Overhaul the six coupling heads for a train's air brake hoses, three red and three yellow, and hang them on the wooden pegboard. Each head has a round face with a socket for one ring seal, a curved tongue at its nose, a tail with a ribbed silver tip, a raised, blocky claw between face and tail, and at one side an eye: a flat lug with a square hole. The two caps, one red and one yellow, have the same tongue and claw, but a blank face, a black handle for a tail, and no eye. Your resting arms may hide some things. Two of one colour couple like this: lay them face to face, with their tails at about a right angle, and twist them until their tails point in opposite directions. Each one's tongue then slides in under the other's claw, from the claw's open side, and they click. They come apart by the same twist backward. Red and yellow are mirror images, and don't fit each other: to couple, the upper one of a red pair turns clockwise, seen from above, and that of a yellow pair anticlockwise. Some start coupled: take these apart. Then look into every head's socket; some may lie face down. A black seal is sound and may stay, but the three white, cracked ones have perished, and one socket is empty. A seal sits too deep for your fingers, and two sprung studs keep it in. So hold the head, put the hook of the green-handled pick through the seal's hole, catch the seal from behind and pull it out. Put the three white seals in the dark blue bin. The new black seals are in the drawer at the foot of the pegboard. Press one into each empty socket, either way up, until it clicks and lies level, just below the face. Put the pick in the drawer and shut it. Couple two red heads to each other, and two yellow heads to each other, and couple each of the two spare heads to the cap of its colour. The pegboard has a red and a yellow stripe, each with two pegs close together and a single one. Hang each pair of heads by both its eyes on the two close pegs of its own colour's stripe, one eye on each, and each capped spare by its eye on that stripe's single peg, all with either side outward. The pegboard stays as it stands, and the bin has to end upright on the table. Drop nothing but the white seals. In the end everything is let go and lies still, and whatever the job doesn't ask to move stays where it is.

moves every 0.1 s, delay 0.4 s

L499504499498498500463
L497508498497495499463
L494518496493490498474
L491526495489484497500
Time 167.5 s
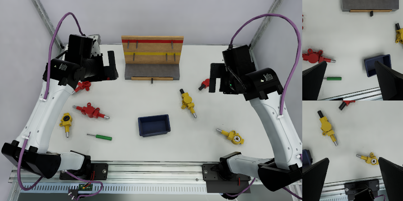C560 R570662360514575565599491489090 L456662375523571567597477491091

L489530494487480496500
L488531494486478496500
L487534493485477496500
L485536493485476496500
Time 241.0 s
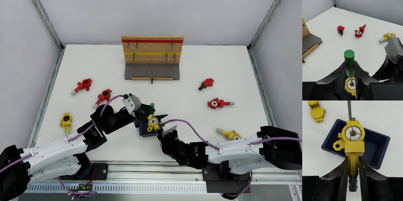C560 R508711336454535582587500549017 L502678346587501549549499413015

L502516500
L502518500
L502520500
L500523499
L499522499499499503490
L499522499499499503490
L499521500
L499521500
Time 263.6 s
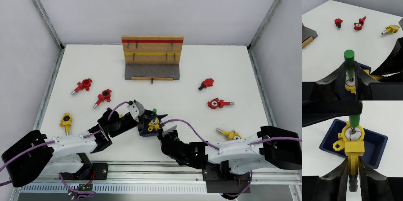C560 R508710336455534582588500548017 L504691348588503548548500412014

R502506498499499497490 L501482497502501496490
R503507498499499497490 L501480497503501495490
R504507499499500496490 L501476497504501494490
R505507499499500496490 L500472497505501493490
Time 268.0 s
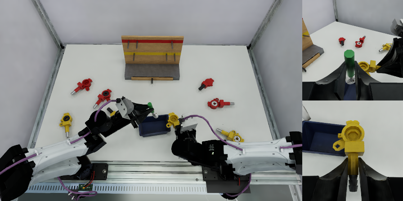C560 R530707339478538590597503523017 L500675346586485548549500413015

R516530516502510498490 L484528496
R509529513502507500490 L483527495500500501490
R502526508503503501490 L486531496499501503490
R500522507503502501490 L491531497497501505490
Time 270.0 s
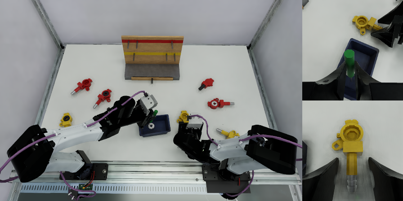C560 R542729349500538592600501499054 L503705351578544543549498413015

R501469501 L500478499
R505486499499500495500 L500473499
R506498498498500494500 L498475498
R503498499499500496500 L497482497
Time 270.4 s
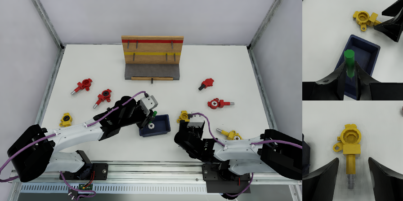C560 R541720349499537593600504499054 L503705351577547543550498413015

R501496501 L497491496
R499495501 L497494497
R498494502 L498493497
R497493502 L498489498
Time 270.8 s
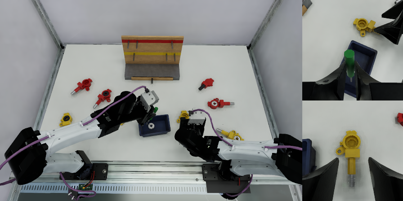C560 R543718349500538592600500500054 L504697351578545544550498413015

R497494502 L499486499
R498496501 L499486499
L499489498
L499493498
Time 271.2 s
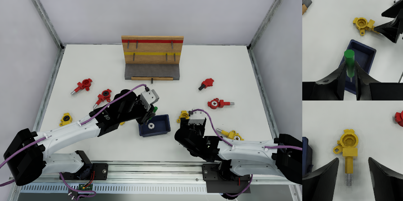C560 R543718349501539592600498500054 L503696351577547543550498413015

L499495498
L499496499
L500495499
L500495499
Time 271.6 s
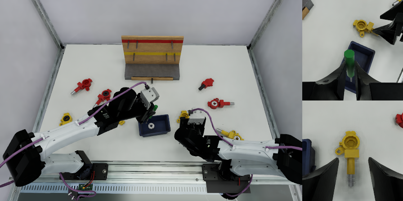C560 R542717349501538592600499500054 L503693351577547543550498413015

L500494499
L500495499
L500496500
hold
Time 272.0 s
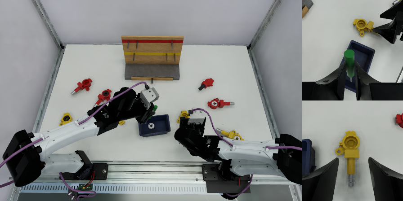C560 R542717349501538592600499500054 L503693351577548543550498413015

hold
hold
R503500502499503502500
R506499503497505503500
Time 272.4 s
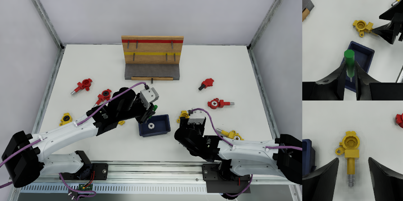C560 R542717349501538592600499500054 L503692350577547543549499413015

R514499507494510507500
R520500509490513510500
R524503509487515513500
R523506507484515514500
R521509505483514514500
R519510504482514515500
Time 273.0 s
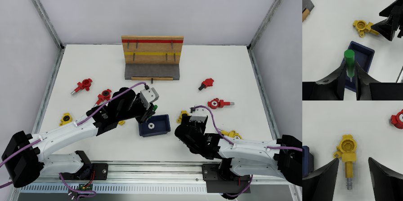C560 R545715351507539592600502492054 L503692350577547543549499413015

R518510503482514516500
R517510503482513516500
R517511503481513516500
R516512502481513517500
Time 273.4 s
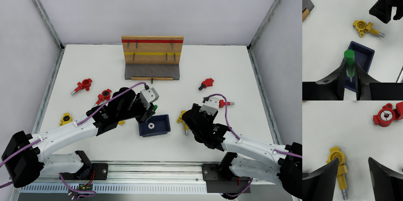C560 R556713357521550584593515468054 L503692350577547543549499413015

R515511502481513517500
R513511502482513518500
R512510503483513519500
R512509503483514519500
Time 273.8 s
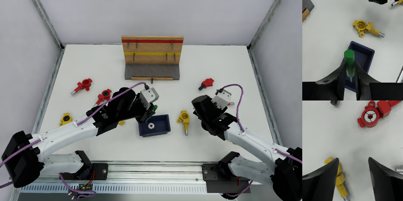C560 R564712361528562573584521450054 L503692350577547543549499413015

R512508503483514519500
R511507504483514519500
R511507503484515520500
R511507503484515520500
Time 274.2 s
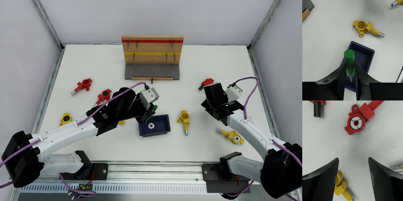C560 R573712365531576557567524430054 L503692350577547543549499413015

R511507502484516520500
R511506502484516520500
R510505502484516521500
R510505502484516521500
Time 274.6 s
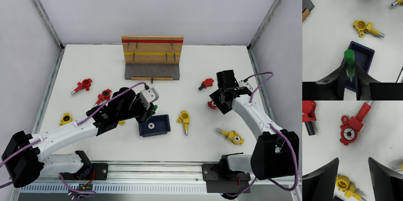C560 R581712369529586541549523416054 L503692350577547543549499413015

R509504501484516521500
R506505500485515520500
R500505496487512517500
R497504494489511516500
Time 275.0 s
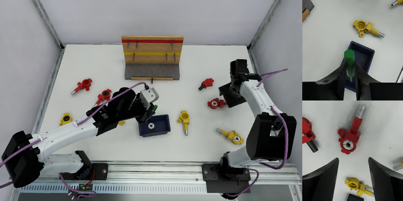C560 R589711374523594525529518406054 L503692350577547543549499413015

R496504494490509514500
R497503495491509513500
R497504496491508513500
R495504495492507512500
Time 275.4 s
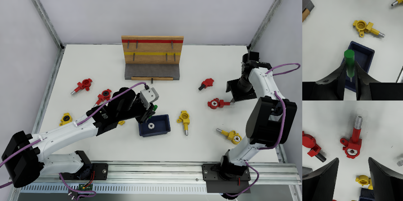C560 R595711377515598513514511402054 L503692350577547543549499413015

R495504496492507512500
R495503496492507512500
R494503496493506511500
R492504495494504510500
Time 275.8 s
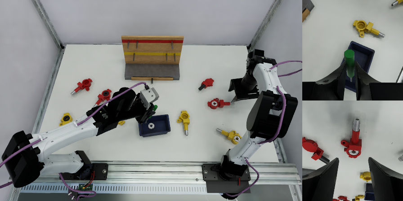C560 R598711378510599507505507400054 L503692350577547543549499413015

R489504493495502508500
R489504493496502508500
R489504494497501507500
R490504495497501507500
